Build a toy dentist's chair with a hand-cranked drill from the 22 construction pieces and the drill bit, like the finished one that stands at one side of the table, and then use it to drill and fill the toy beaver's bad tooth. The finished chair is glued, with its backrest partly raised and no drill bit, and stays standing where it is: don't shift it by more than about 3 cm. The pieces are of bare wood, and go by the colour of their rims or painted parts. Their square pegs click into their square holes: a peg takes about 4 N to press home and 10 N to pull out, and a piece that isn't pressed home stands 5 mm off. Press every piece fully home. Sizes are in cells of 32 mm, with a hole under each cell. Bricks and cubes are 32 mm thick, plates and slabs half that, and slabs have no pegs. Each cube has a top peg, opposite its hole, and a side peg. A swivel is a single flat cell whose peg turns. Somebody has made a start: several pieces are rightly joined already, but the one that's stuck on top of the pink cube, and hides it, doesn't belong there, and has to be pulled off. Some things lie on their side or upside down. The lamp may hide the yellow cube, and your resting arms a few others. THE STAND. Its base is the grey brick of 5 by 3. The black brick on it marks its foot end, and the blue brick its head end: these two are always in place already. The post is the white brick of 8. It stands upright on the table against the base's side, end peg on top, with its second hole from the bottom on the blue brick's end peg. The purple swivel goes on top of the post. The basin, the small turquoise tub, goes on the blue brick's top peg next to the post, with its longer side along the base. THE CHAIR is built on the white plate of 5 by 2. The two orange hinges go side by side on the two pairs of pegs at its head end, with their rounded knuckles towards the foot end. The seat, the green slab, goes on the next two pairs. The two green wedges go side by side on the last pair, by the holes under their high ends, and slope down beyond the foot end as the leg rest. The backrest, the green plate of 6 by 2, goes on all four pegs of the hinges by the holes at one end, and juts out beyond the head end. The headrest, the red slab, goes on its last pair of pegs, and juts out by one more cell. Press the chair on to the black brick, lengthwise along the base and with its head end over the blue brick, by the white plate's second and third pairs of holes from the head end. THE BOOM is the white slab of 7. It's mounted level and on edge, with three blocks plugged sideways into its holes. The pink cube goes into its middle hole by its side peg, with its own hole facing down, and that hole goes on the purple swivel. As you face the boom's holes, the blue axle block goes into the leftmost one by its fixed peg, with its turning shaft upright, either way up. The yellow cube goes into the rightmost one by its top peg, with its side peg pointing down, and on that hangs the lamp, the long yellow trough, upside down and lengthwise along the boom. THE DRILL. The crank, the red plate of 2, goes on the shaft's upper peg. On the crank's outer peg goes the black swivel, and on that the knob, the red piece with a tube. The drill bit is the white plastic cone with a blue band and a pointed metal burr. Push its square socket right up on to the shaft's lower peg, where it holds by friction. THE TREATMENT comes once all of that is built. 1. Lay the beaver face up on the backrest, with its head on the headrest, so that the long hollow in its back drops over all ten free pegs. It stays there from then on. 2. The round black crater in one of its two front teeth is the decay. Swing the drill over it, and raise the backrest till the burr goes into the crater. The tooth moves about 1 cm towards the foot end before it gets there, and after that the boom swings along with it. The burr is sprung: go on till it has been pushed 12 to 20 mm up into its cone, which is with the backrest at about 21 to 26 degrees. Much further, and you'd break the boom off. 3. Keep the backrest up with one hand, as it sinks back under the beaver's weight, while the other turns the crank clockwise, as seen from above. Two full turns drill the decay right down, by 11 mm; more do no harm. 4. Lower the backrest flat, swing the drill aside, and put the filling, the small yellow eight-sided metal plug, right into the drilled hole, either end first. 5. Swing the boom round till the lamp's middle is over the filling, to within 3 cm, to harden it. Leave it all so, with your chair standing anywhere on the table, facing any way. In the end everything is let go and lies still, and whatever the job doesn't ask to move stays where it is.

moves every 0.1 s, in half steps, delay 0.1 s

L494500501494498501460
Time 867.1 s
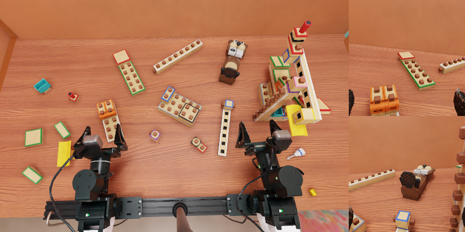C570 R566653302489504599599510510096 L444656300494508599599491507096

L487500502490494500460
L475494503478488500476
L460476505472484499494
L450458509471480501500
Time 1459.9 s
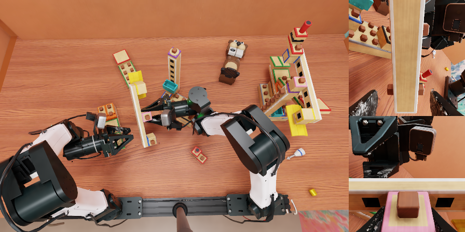C570 R474661311402499482488429570031 L464666296592519534537431438052

R502510498
R502508498
R503508496
R503508496
R503508496
R502508498
R503508496
R502506498
R502506498
R502506498
R502504498
R502506498
R502506498
R500504498
R500504498
R502504498
R502504498
R502504498
R502504498
R502504498
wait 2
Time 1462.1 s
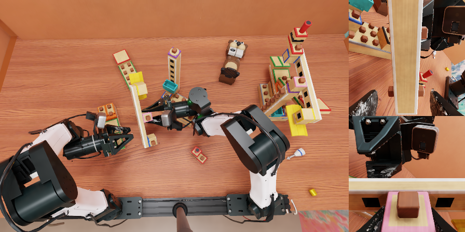C570 R474662311402500482487430570031 L464666297592519534537431438052

hold
hold
hold
L519504497498500498518
L538508493497498495518
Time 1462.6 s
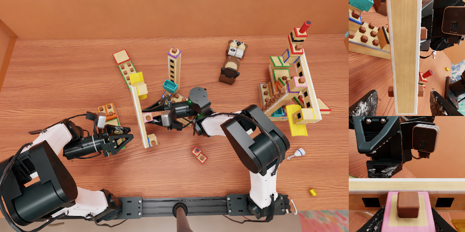C570 R474662311402500482487430571031 L464666297592520534538433436056

L537504485487498492509
L540502481471496482500
L536512491474496485500
L533510486470498484500
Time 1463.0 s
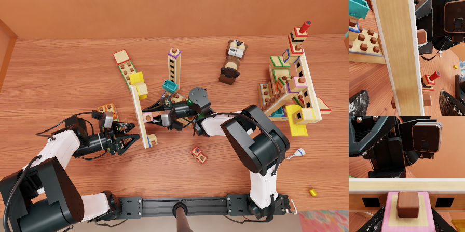C570 R474662311402500482487430571031 L469667299592520535540442429069

L532508484463496483500
L527514489468496486500
L527512485468498488500
L523518484466498487500
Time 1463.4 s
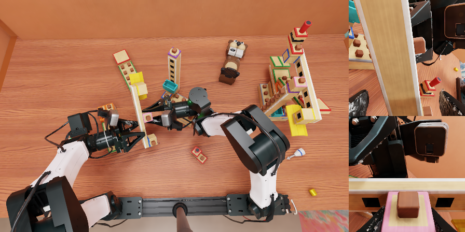C570 R474662311402500482487430571031 L473666301592518535538440430069

L517520485471498491500
L515520486475496493500
L516520491478496496500
L516522493480496496500
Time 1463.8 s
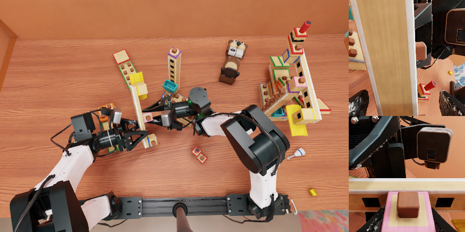C570 R474662311402500482487430571031 L476666301593516534536436432069

L510526490476496498500
L505528487476494498500
L500526488482496501500
L500526488486496501500
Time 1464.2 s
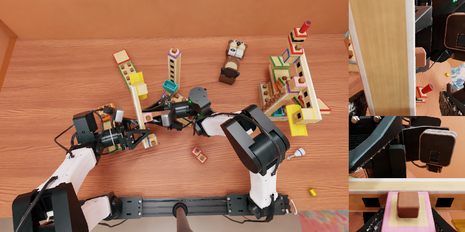C570 R474662311402500482487430571031 L477666302593516533534432435069

L500524490491496502500
L499520494495496503500
L500522492491496502500
L500524490489496502500
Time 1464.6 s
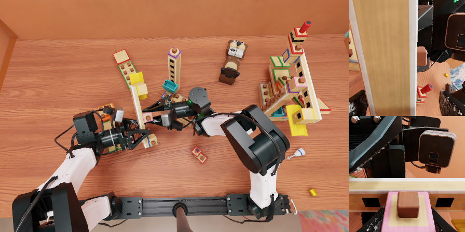C570 R474662311402500482487430571031 L477666302593516533534431436069

L500524490491496502500
L500524490491496502500
L500524488491496502500
L500526488489496502500
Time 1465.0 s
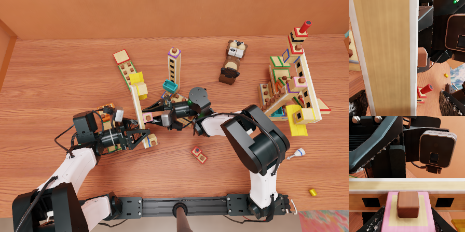C570 R474662311402500482487430571031 L477666302593516533534431436069

L500524488491496502500
L500524488491496502500
L500524488491496502500
L500524488491496502500
L500524488491498502500
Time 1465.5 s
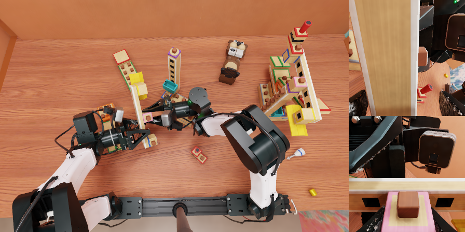C570 R474662311402500482487430571031 L477666302593516533534431436069

L500524488491498502500
L500522490493498503500
L499520494495496503500
L499520494495496503500
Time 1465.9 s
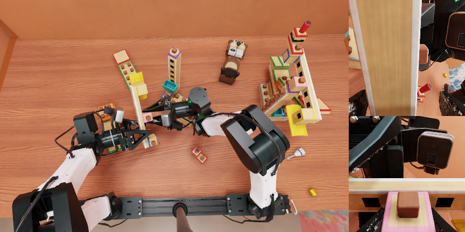C570 R474662311402500482487430571031 L478666301593516533534430437069

L500522492493496503500
L500524488489496502500
L500524488491496502500
L500524488491498502500
L501530486491498502500
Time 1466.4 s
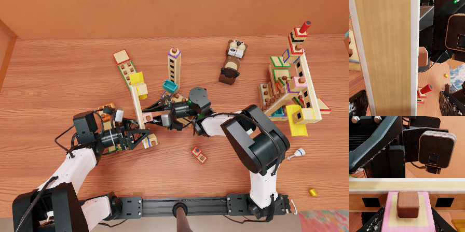C570 R474662311402500482487430571031 L477666302593516533534431437069

L501534486493496503500
L500532488493496503500
L501534484489496502500
L501532486487496502500
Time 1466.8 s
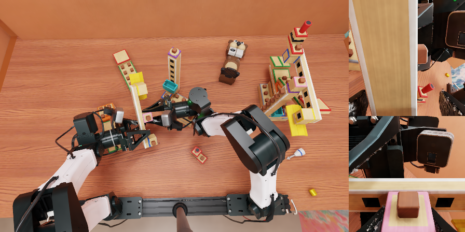C570 R474662311402500482487430571031 L478666301593515533535432435069

L500524490487496502500
L499518494487496502500
L499518494489496502500
L499516496491498502500
